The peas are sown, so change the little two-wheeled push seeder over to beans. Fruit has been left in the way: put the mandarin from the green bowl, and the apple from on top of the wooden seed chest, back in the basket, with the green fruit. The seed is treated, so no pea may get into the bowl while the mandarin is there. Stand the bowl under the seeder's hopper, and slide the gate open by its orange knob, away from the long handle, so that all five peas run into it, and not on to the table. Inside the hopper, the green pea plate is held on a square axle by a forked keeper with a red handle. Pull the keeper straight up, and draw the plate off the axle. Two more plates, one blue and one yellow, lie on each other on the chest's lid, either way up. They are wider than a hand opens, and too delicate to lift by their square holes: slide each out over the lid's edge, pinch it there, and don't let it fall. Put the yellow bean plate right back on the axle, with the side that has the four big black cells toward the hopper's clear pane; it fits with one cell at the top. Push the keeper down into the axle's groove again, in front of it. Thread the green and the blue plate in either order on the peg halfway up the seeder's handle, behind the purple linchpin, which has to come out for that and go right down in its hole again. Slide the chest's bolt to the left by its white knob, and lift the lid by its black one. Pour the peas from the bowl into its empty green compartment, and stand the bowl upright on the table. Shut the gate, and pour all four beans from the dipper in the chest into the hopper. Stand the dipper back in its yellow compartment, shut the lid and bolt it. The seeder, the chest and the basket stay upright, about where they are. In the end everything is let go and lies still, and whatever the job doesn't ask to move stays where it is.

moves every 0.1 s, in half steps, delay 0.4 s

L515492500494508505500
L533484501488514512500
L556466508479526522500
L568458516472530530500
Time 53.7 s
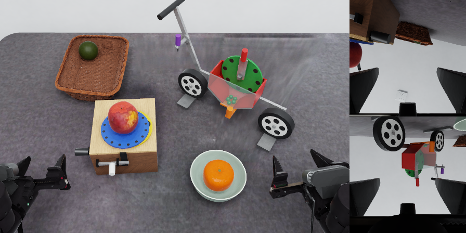C550 R567650347481517597402502481088 L429655348515525596404525508088

L578452527471534533500
L580454537469534534500
L581462545468532532500
L583468548468530532500
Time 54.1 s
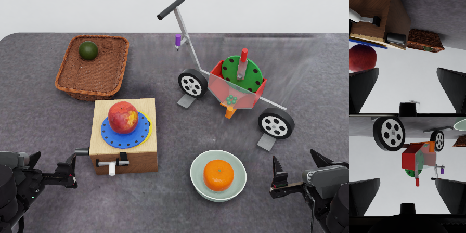C550 R567650347481517597402502481088 L437651348525537590404519519088

L572482544470524526500
L562490540475520522500
L543500527481514515500
L530502519485510511500
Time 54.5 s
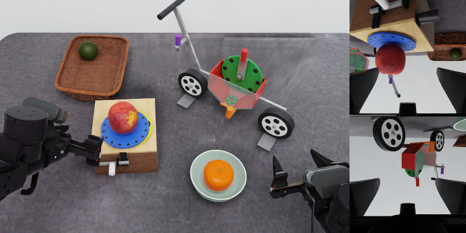C550 R567650347481517597402502481088 L454641356534560573408506538088

L514504507490506507500
L507504501495502504500
L502504499
hold
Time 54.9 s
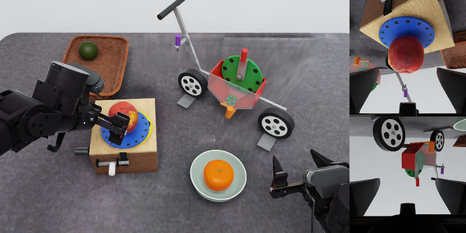C550 R567650347481517597402502481088 L465638363533574559412502547088

hold
hold
hold
hold
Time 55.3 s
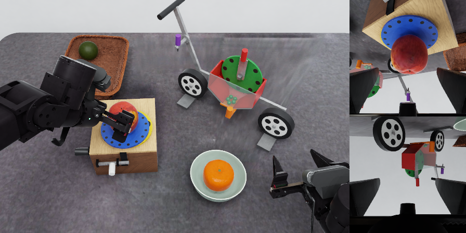C550 R567650347481517597402502481088 L467638364533576556413502549088

hold
L504514509
L509528520
L511534526
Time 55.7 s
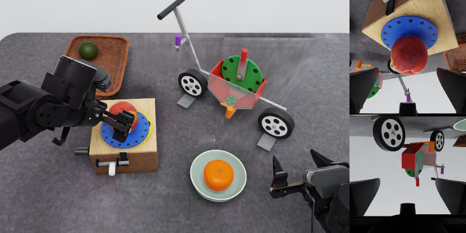C550 R567650347481517597402502481088 L467639364532576556413501549088

L511530526
L509516516
L508514514
L511514515
L511518515
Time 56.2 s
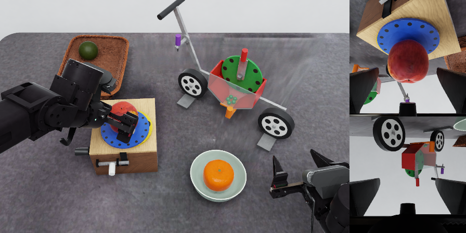C550 R567650347481517597402502481088 L468644367531577556412501548088

L507512510
L506510508
L506510508
L507512510
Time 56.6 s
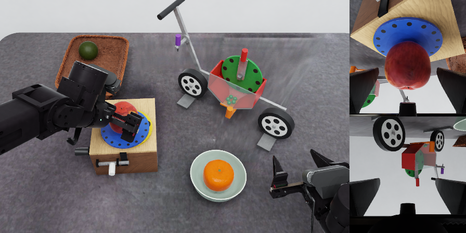C550 R567650347481517597402502481088 L469647370532577556412501548088

L507512510
L506510508
L504506505502502499492
L503502503502502499492
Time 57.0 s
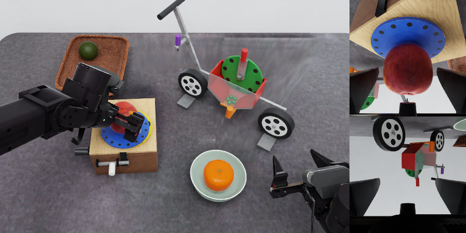C550 R567650347481517597402502481088 L470649371532577556412501548088

L503500501500500500484
L502500499500500500484
L502502499500500500484
L502502499500500500484
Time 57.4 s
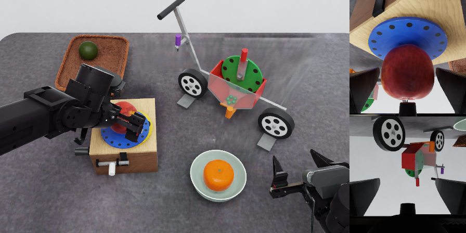C550 R567650347481517597402502481088 L471651372532576556412501548083

L502502499500500500484
L502502499499500498492
L502502499499500498492
L502500499500500500492
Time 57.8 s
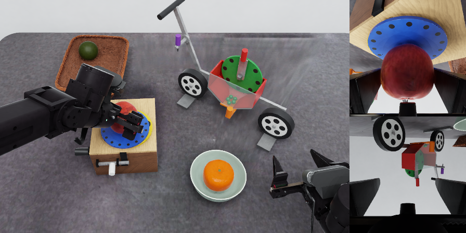C550 R567650347481517597402502481088 L471651373532576556412500548071

hold
hold
hold
hold
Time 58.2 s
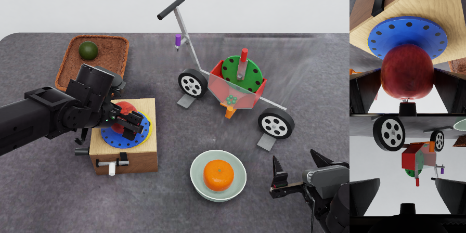C550 R567650347481517597402502481088 L471651373531576557412500548070

L496478511
L493458523
L483454549
L475468566501498502490
L462490591501496502490
L458502611503498501490
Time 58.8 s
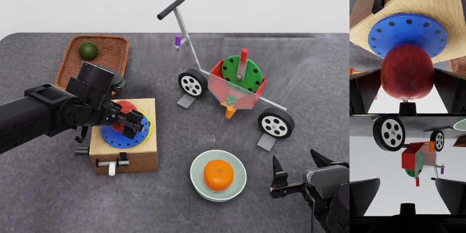C550 R567650347481517597402502481088 L471649374532576556412501548070

L452514624504498500490
L454518628507500497490
L454526628507500497490
L455530630508498499490
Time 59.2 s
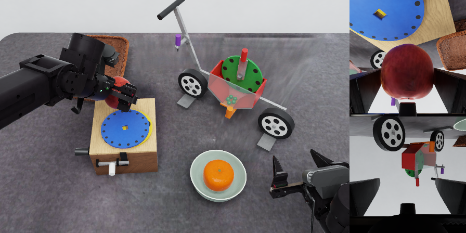C550 R567650347481517597402502481088 L466644389530576558411501545070

L457536624508498499490
L456542623508498499490
L454550622508496499490
L453556620508494499490
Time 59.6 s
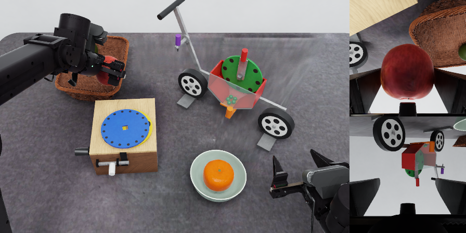C550 R567650347481517597402502481088 L456649414529574560409502542070

L462564596506496499490
L470570575504498498490
L483566545
L493560523
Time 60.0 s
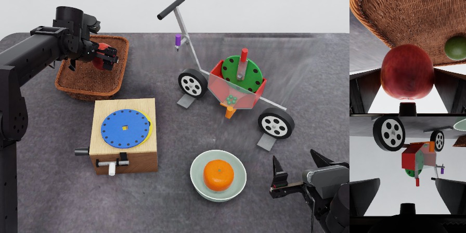C550 R567650347481517597402502481088 L448658438528571565408501539070

L498544510
L501536506
L500522504503500501514
L500512504503500501514
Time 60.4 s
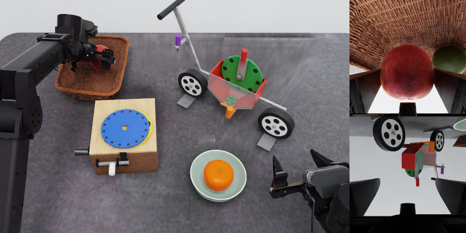C550 R567650347481517597402502481088 L443671450527570566407502536070

L499504503501500502510
L496506502
L496506502
L496508502
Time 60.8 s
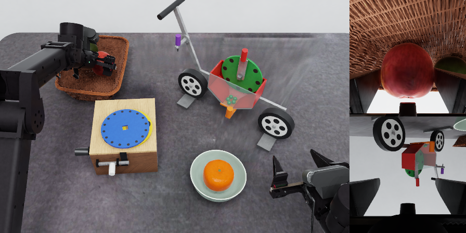C550 R567650347481517597402502481088 L443676451527569567407501537077

L497508499
L497506499
hold
hold
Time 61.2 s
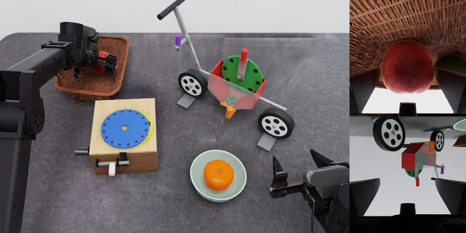C550 R567650347481517597402502481088 L443676451527569567407501537082

hold
hold
hold
L493482484
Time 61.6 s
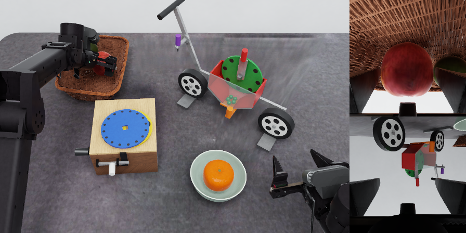C550 R567650347481517597402502481088 L443677451527569567407501537082

L486466464
L482438451
L483418446506502499500
L518422433499510503500
L551434423492518506500
L580450409486524508505
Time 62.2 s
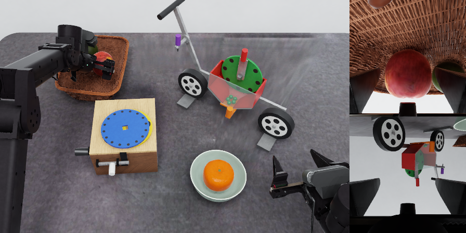C550 R567650347481517597402502481088 L441675445526571565407501536082

L595456403484526509505
L596462402487524510500
L592464402489520509500
L591470400491520509500
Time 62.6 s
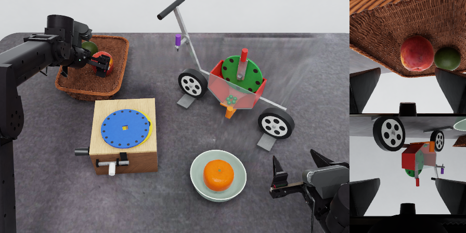C550 R567650347481517597402502481088 L444662433528573562409499542083

L593472399491520509500
L593480399491518509500
L592486397492518508500
L591494396492516506500
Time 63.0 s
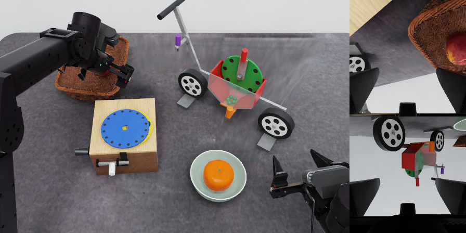C550 R567650347481517597402502481088 L463655414533580551417498556087

L590496396492516506500
L588504397492514506500
L585510396492514506500
L582516395492514506500
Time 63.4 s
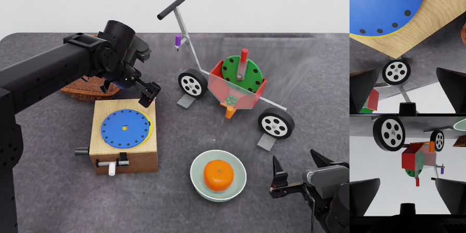C550 R567650347481517597402502481088 L482652395534584541427496568087

L581520396492514506500
L579526397492512506500
L577534398492512506500
L565536410492510506500
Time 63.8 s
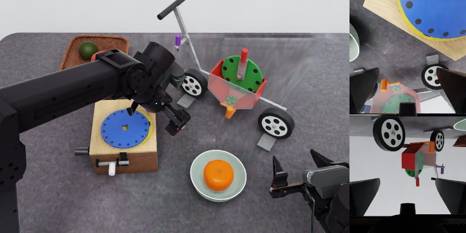C550 R567650347481517597402502481088 L500655375535588532436497577087

L553532424492508506500
L535522447495504504500
L525514463496502502500
L512504482
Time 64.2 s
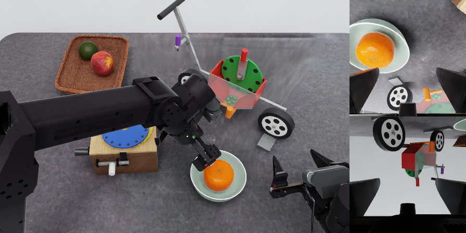C550 R567650347481517597402502481088 L516660355534591524445499584087

L504498494
L500494500
L500494500
L500496500
